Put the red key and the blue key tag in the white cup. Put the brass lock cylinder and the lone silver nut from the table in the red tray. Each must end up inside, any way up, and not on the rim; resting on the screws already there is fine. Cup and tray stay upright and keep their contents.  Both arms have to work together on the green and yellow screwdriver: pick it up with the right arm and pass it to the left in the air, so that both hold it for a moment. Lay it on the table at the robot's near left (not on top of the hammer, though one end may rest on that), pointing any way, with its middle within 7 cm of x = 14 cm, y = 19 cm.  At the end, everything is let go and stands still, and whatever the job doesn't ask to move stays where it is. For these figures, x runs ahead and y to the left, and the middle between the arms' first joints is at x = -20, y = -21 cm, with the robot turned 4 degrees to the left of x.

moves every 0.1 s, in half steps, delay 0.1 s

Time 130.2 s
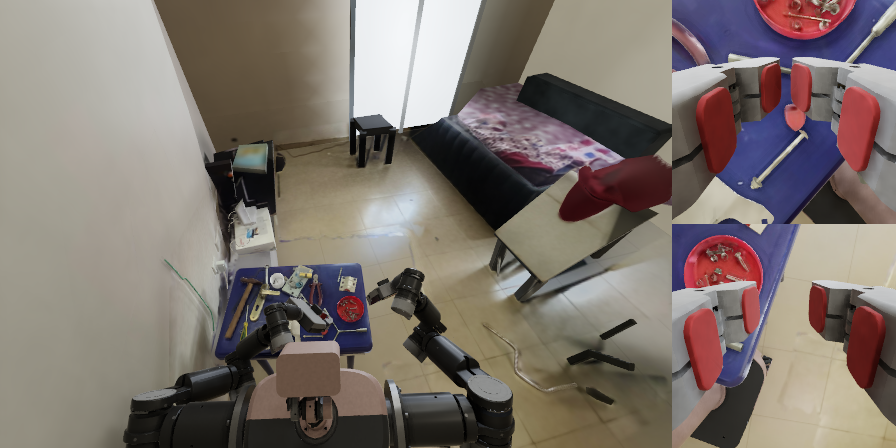C549 R541773383486594531592501540044e578729334 L487795369533589530568499427021e418745313

hold
hold
L500500500500500500505
hold
R500500500500500500505
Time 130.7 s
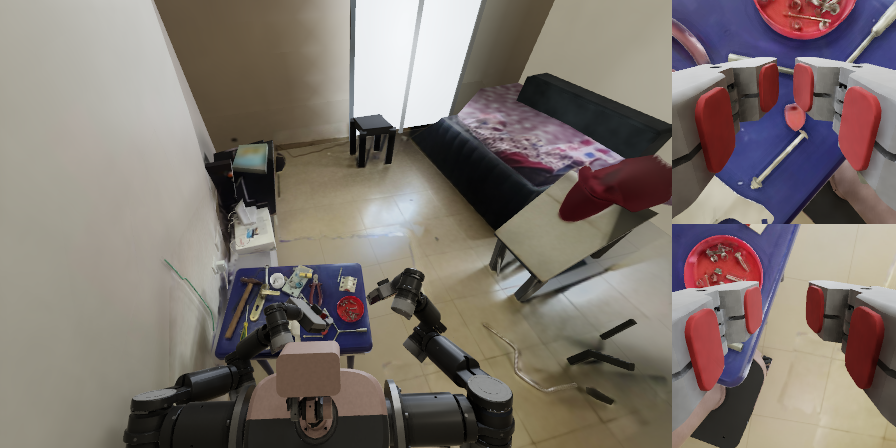C549 R541773383486594531592501540049e578729334 L487795369533589530568499427016e418745313

hold
hold
R500500500500500500505
hold
hold
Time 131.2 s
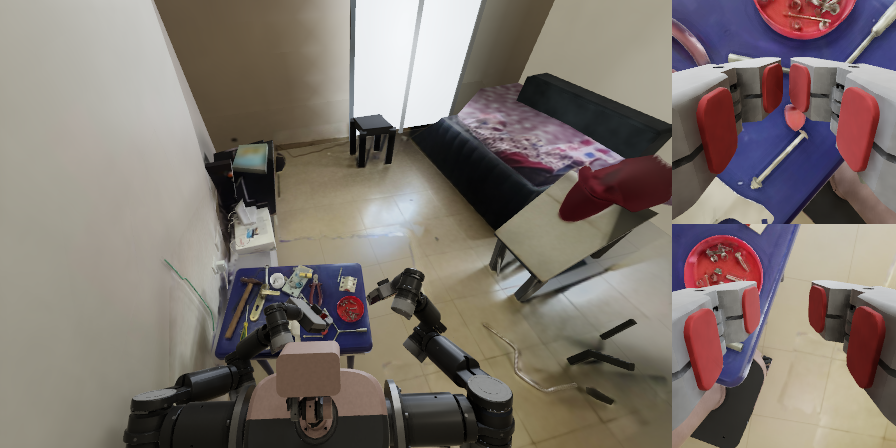C549 R541773383486594531592501540044e578729334 L487795369533589530568499427022e418745313

hold
hold
L500500500500500500505
hold
R500500500500500500506
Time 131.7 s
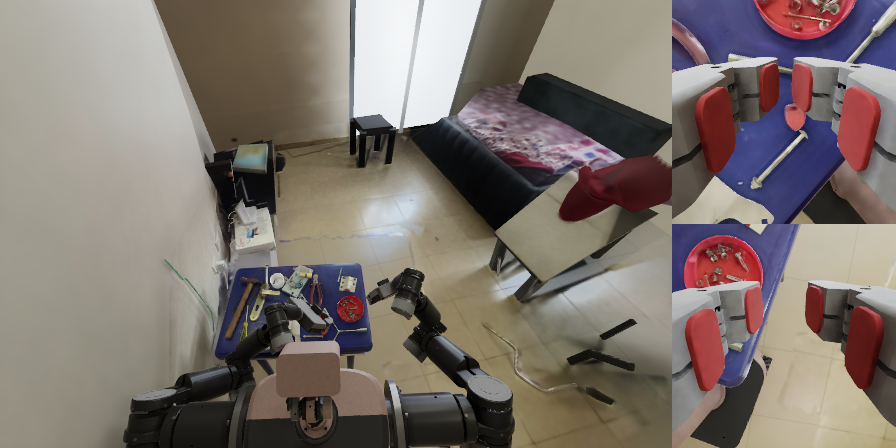C549 R541773383486594531592501540045e578729334 L487795369533589530568499427018e418745313

L500500500500500500505
hold
R500500500500500500505
hold
hold
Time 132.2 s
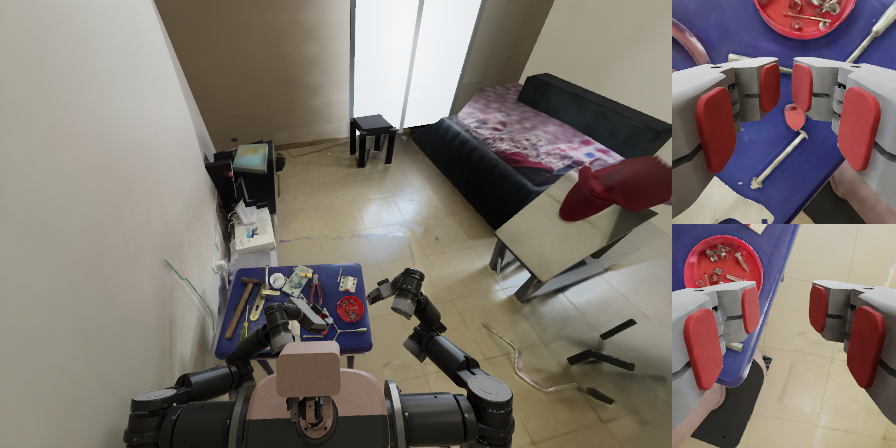C549 R541773383486594531592501540046e578729334 L487795369533589530568499427021e418745313

hold
hold
hold
hold
hold
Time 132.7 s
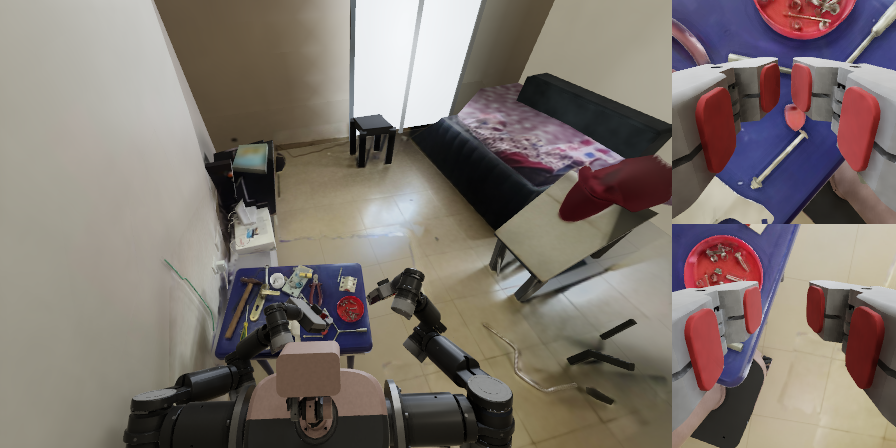C549 R541773383486594531592501539049e578729334 L487795369533589530568499427016e418745313

L500500500500500500505
hold
R500500500500500500505
hold
hold
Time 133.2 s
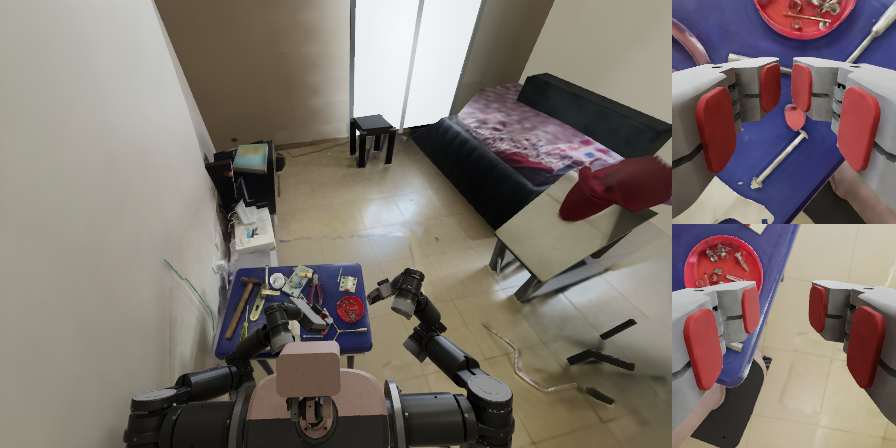C549 R541773383486594531592501539044e578729334 L487795369533589530568499427021e418745313

hold
hold
hold
hold
R500500500500500500505
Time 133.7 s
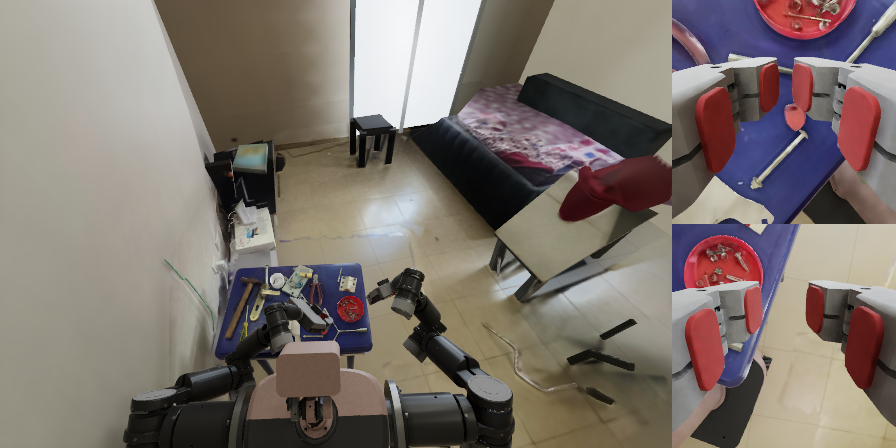C549 R541773383486594531592501539049e578729334 L487795369533589530568499427015e418745313

hold
hold
hold
hold
hold
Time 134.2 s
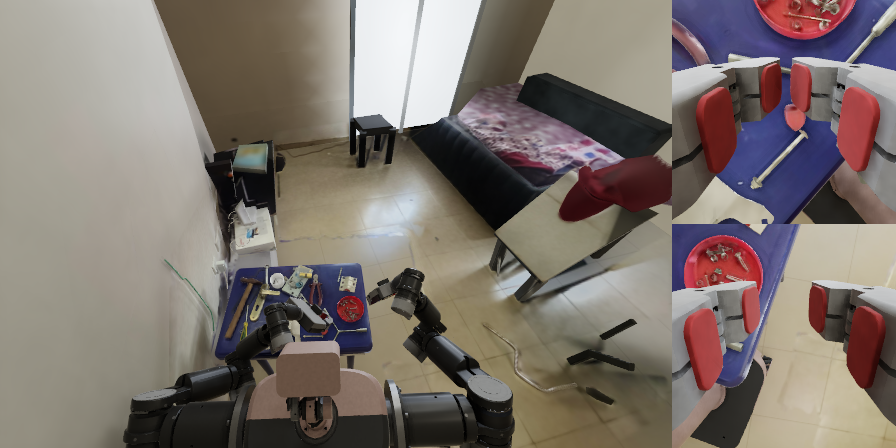C549 R541773383486594531592501539044e578729334 L487795369533589530568499427021e418745313

hold
hold
L500500500500500500505
hold
R500500500500500500505
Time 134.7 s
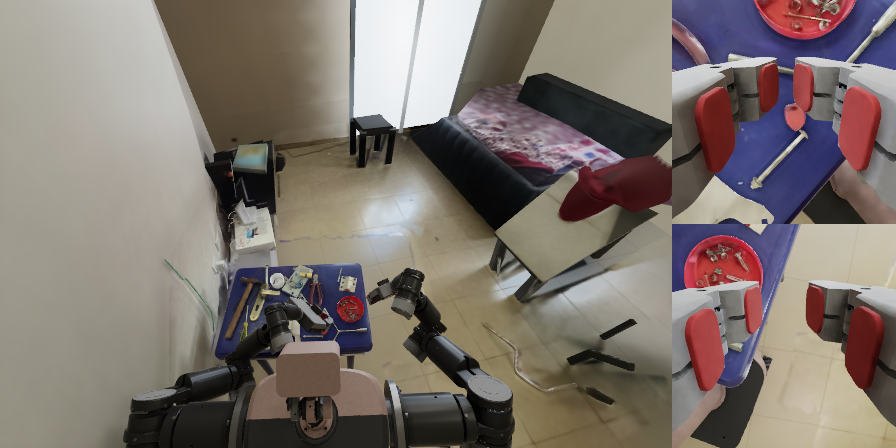C549 R541773383486594531592501539048e578729334 L487795369533589530568499427016e418745313

hold
hold
hold
hold
L499504496505498494530
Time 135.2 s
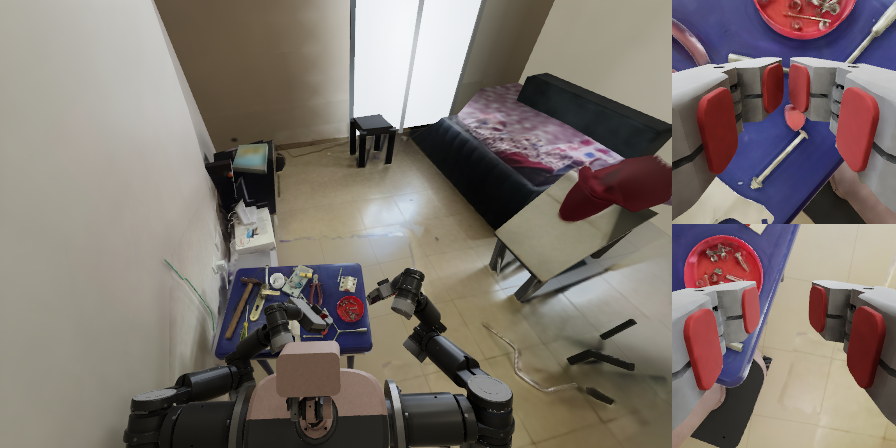C549 R541773383486594531592501539044e578729334 L487795369533589530568499427021e418748308

L498508492512496490524
L493520483525490480509
L493524477534486469500
L491538463534484467500
R502500499500500500505 L483544463533480465507e515516171
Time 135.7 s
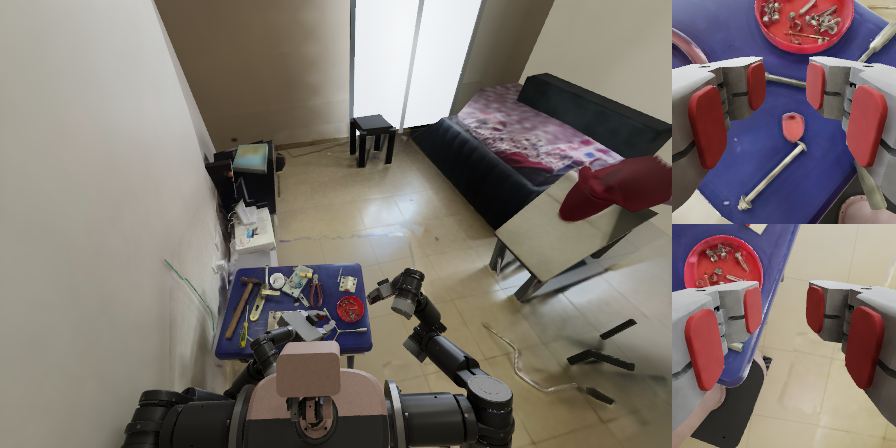C549 R541773383486594531592501539046e578729334 L488796368546573550572502431044e416763284

L470554469524482476500e453500278
L476558468513490488500e434496374
L491538484505496496505
L496524495
L499510498
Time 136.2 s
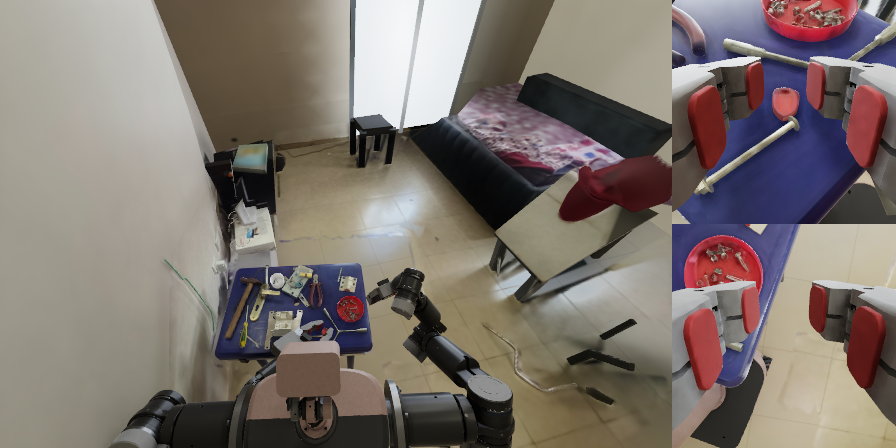C549 R541773383486594531592501539046e578729334 L485805364551556566579501438041e413765242

L499504498498500501508
hold
hold
L501500502500500500506
R500500500500500500505
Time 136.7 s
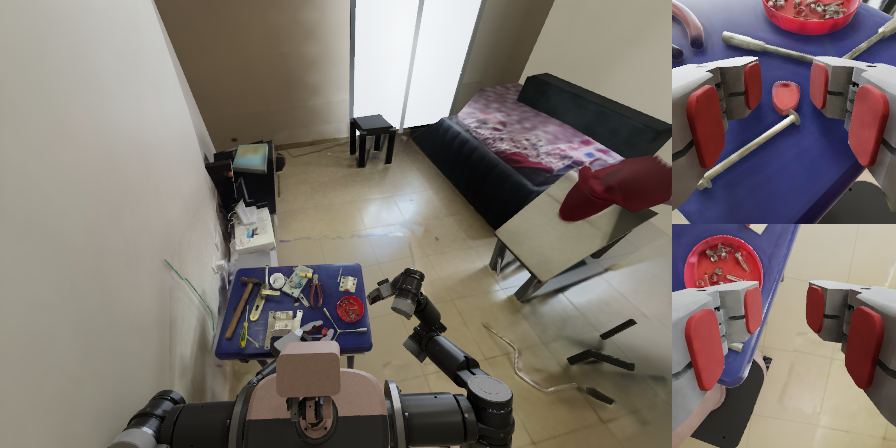C549 R541773383486594531592501539046e578729334 L485807363550557565579501438044e412765242

hold
L500500500500500500505
hold
hold
L500500500500500500506
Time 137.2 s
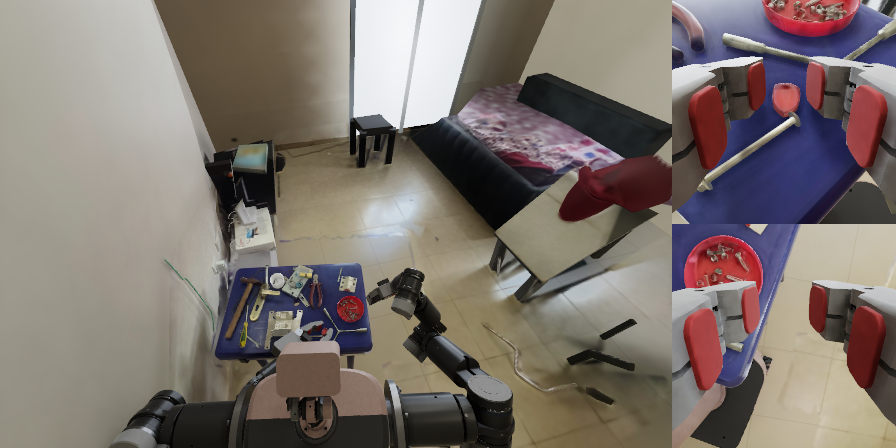C549 R541773383486594531592501540046e578729334 L485807363550557565579501438044e413765242

hold
hold
L500500500500500500507
hold
R498500501500500500505
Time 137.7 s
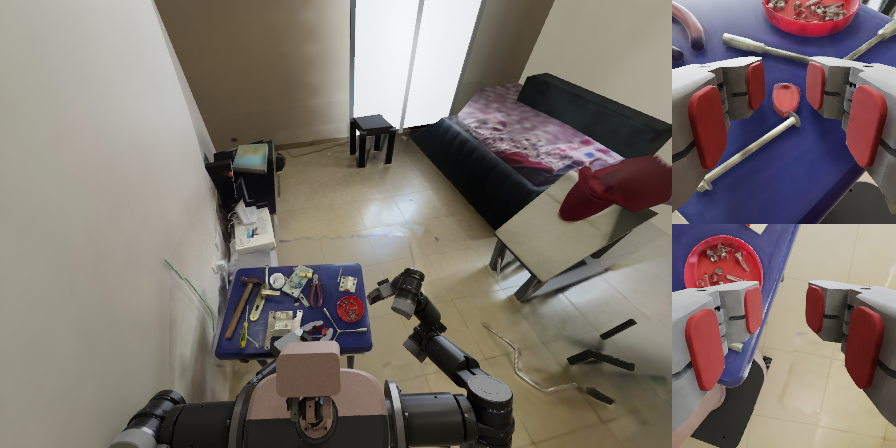C549 R541773383486594531592501540046e578729334 L485806363550557565579501438041e413765242

L500500500500500500506
hold
hold
L500500500500500500507
hold
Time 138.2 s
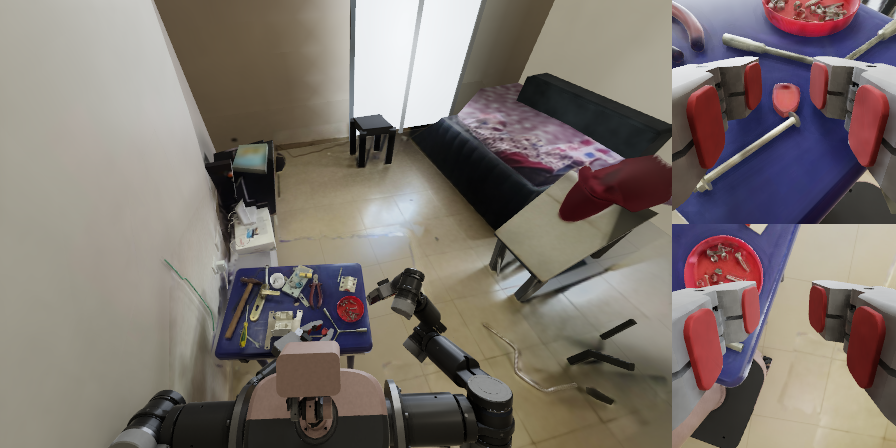C549 R541773383486594531592501540045e578729334 L485806363550557565579501438044e413765242

hold
R500500500500500500505 L500500500500500500507
hold
hold
L500500500500500500506
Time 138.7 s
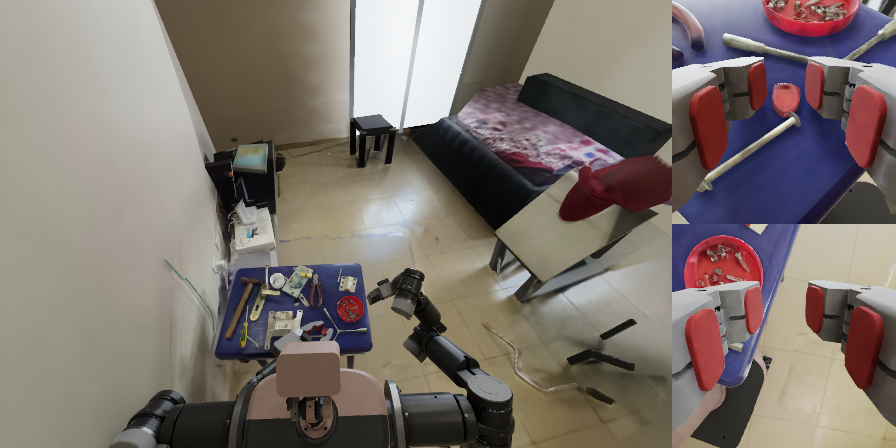C549 R541773383486594531592501539047e578729334 L485806363550557565579501438046e413765242

hold
hold
L500500500500500500505
hold
hold
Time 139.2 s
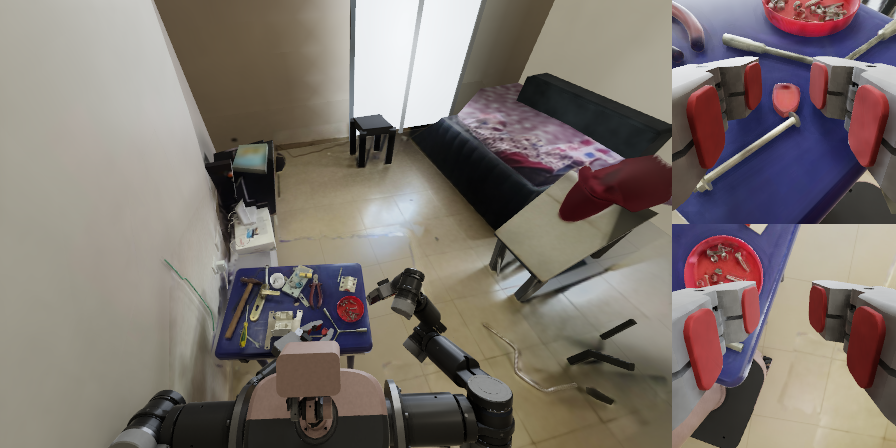C549 R541773383486594531592501540048e578729334 L485806363550557565579501438043e413765242

hold
hold
hold
hold
hold
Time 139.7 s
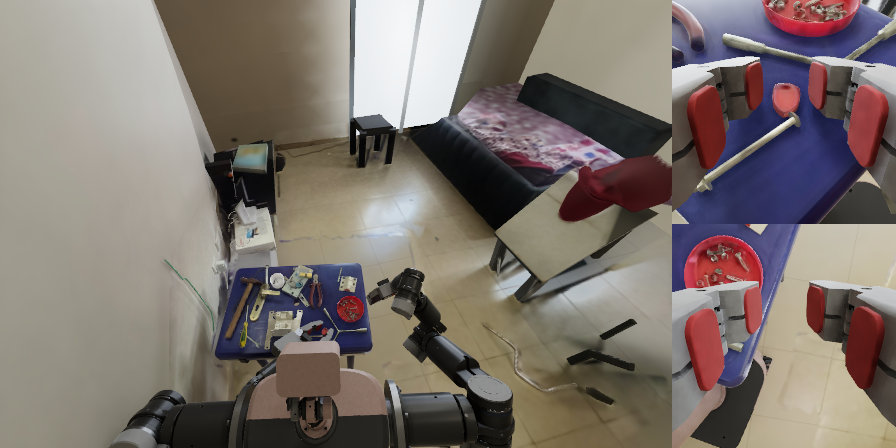C549 R541773383486594531592501540045e578729334 L485806363550557565579501438047e413765242

hold
hold
hold
R500500500500500500505
hold
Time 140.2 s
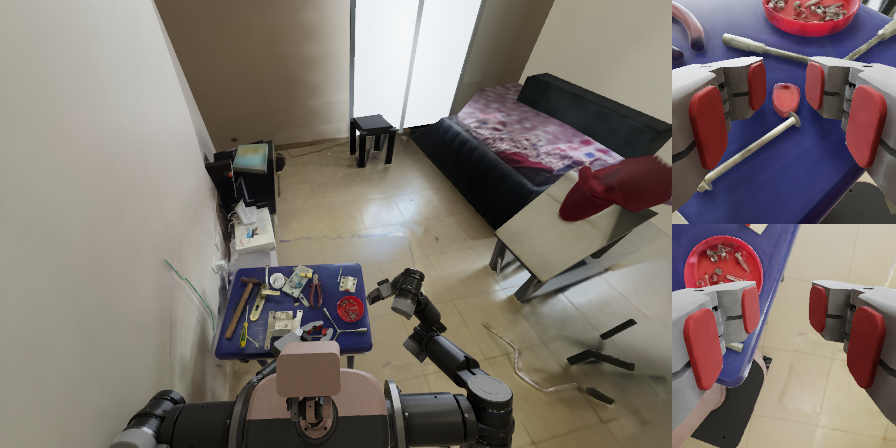C549 R541773383486594531592501539047e578729334 L485806363550557565579501438045e413765242

hold
R500500500500500500505
hold
hold
hold
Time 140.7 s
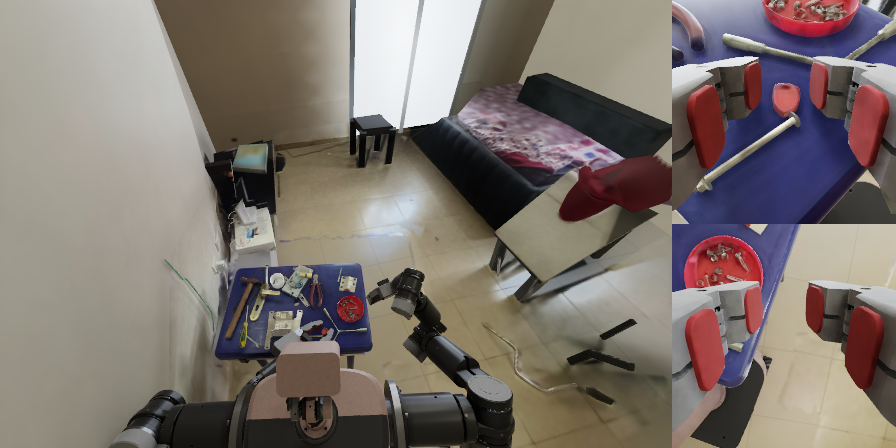C549 R541773383486594531592501539046e578729334 L485806363550557565579501438042e413765242

hold
L500500500500500500507
hold
R500500500500500500505
L500500500500500500508
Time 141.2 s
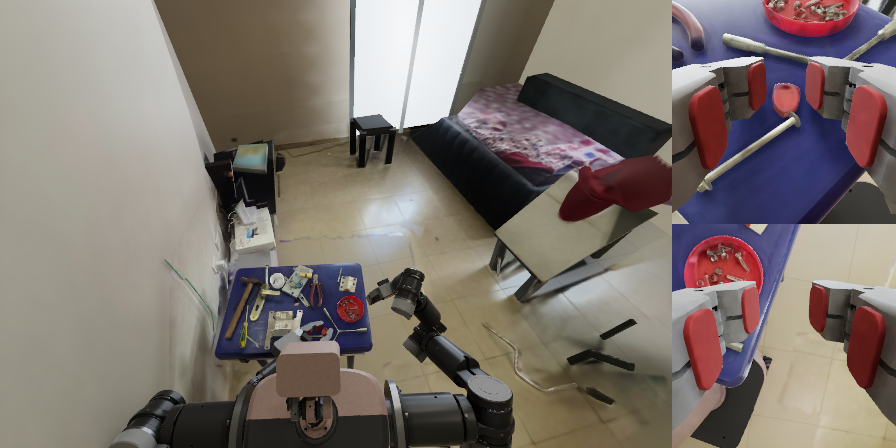C549 R541773383486594531592501539048e578729334 L485806363550557565579501438043e413765242

hold
R500500500500500500505
L500500500500500500508
hold
hold
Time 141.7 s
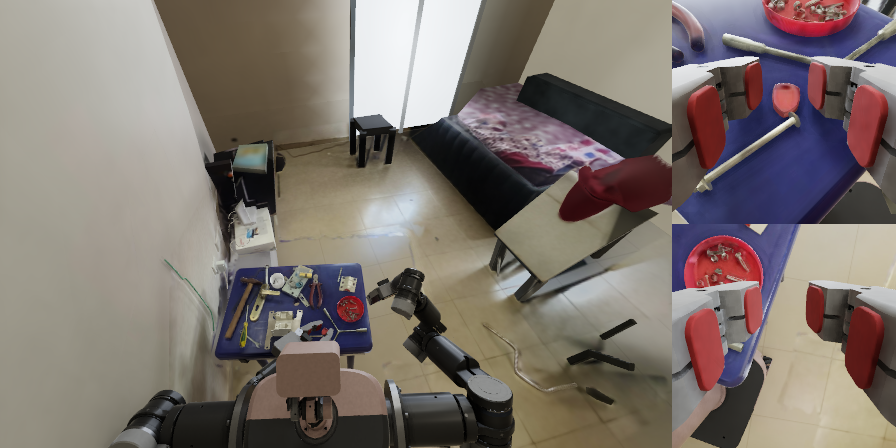C549 R541773383486594531592501539047e578729334 L485806363550557565579501438039e413765242

L500500500500500500508
hold
hold
R500500500500500500505 L500500500500500500508
hold
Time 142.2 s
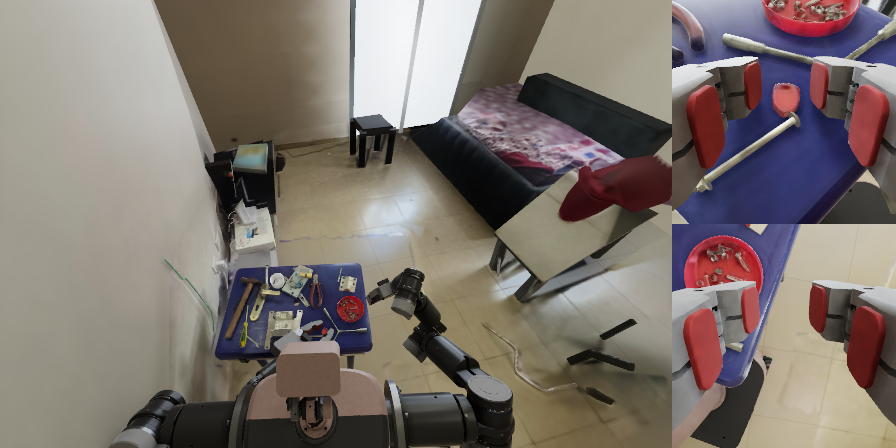C549 R541773383486594531592501539047e578729334 L485806363550557565579501438044e413765242

hold
R500500500500500500505 L500500500500500500508
hold
hold
L500500500500500500507
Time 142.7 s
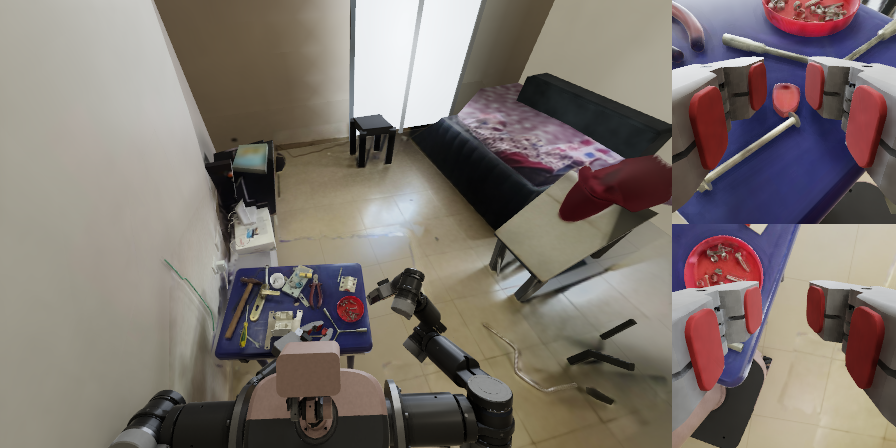C549 R541773383486594531592501539044e578729334 L485806363550557565579501438043e413765242

L500502500
L502502501
L502502501500500500506
R500500500500500500506
L502502501e489506505
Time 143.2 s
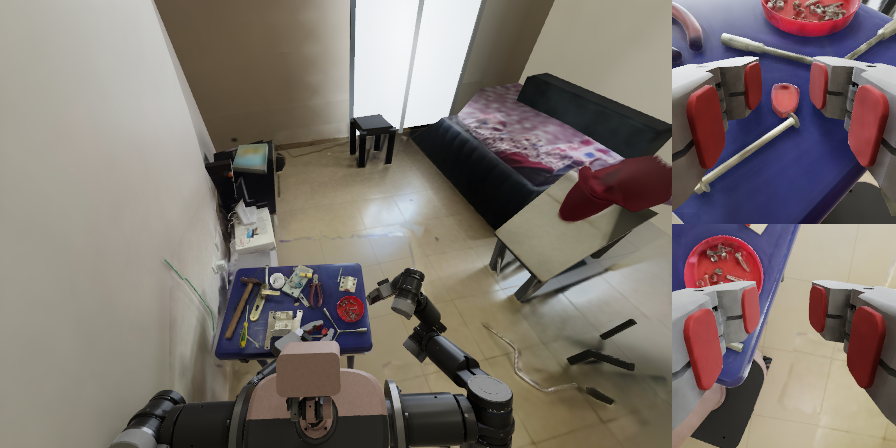C549 R541773383486594531592501539048e578729334 L485807363550557565578501438040e412765242

Le487506506
L501502502
L500502500
L500504500
L500504500500500500507
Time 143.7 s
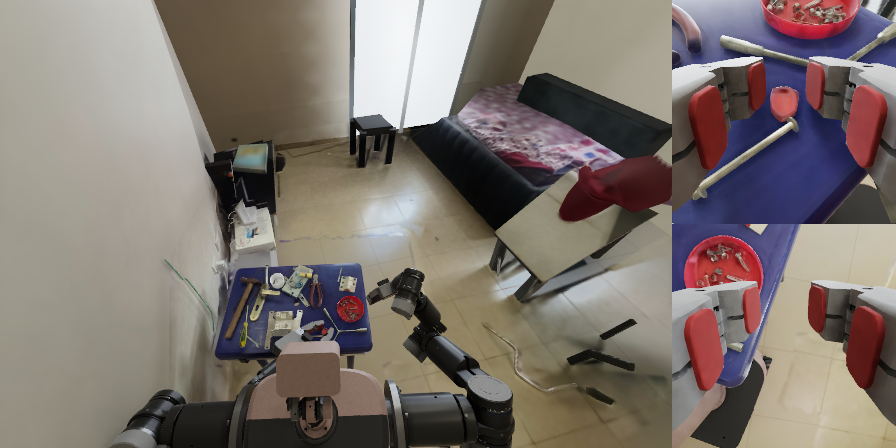C549 R541773383486594531592501540045e578729334 L486807364551556565579501438044e412766243

R500500500500500500505
L500502500
L500504500
L500504500
L500504500500500500505
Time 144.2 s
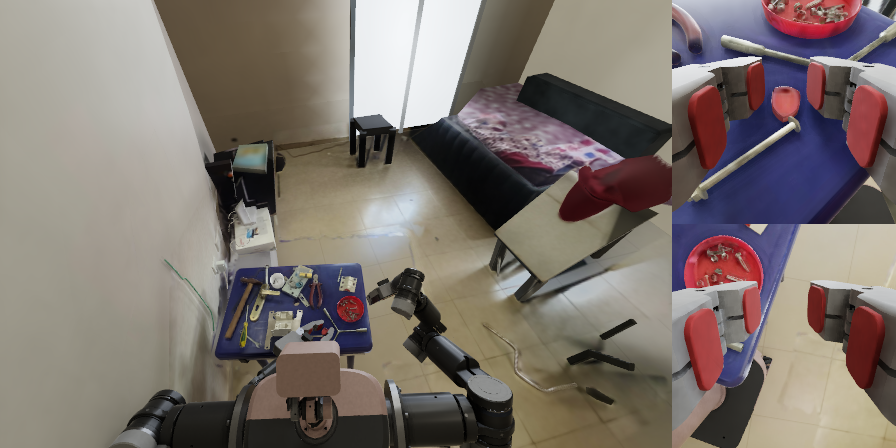C549 R541773383485594531592501540048e578729334 L486807364550556566579501438045e411766243

L500504500
L500504500
R500500500500500500505 L500504500
L500500500
L500500500
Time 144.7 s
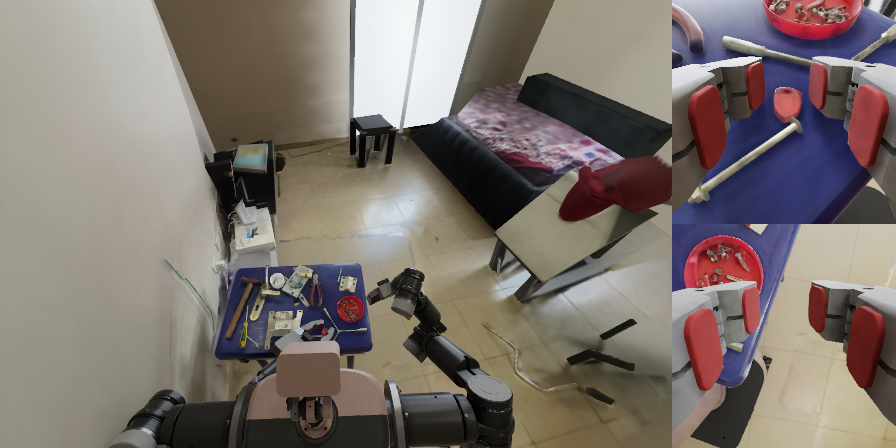C549 R541773383485594531592501540043e578729334 L486807365550556566579501438045e411766243

hold
hold
L500502500500500500495
L500502500500500500491
R500500500500500500505 L500502500500500500505
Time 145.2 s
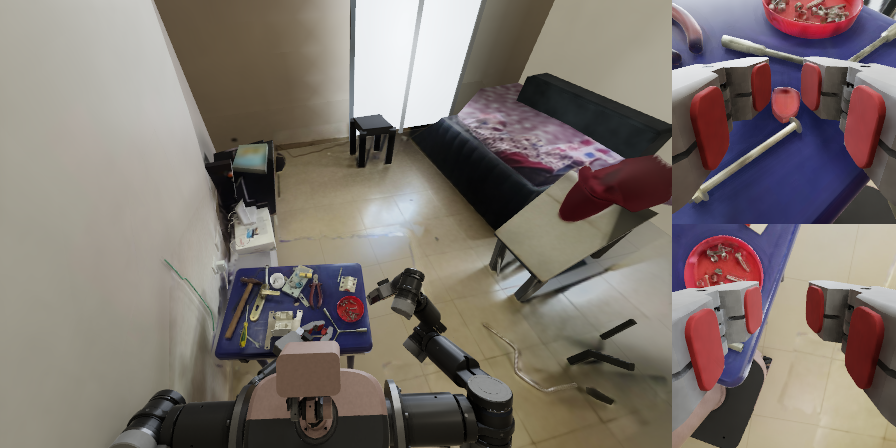C549 R541773383485594531592501540046e578729334 L486807365550556566579501438032e411766243

hold
hold
R500500500500500500505
hold
hold
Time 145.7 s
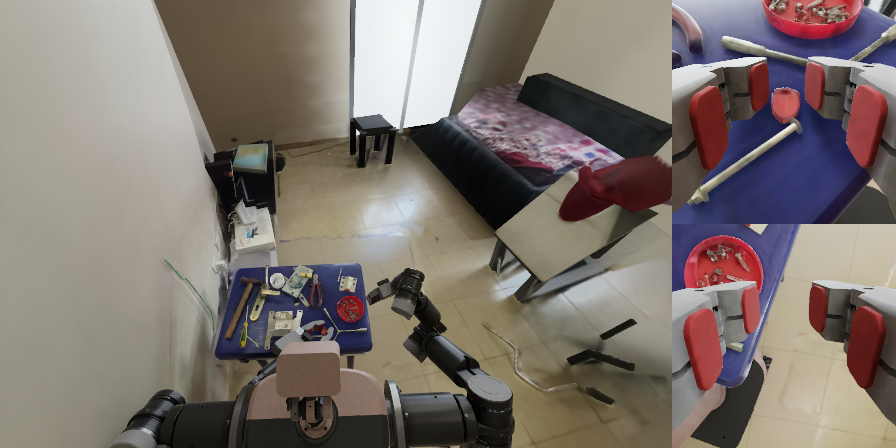C549 R541773383485594531592501540046e578729334 L486807365550556566579501438035e411766243

hold
hold
hold
hold
R500500500500500500505
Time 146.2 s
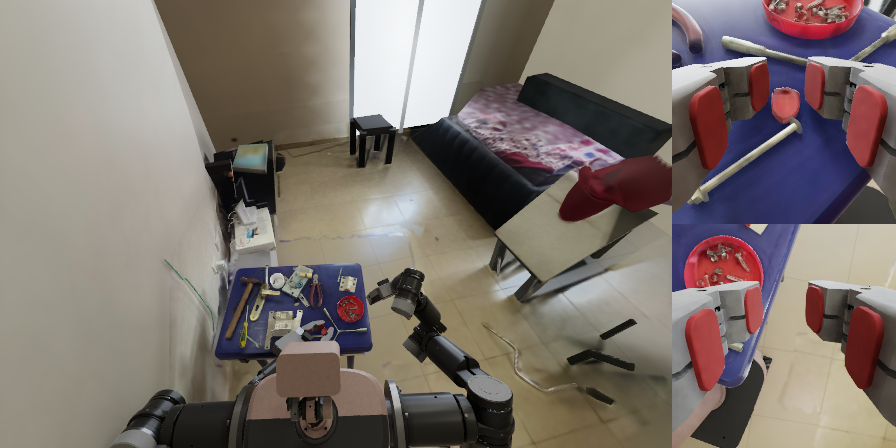C549 R541773383485594531592501540046e578729334 L486807365550556566579501438035e411766243

hold
hold
R500500500500500500505
hold
hold
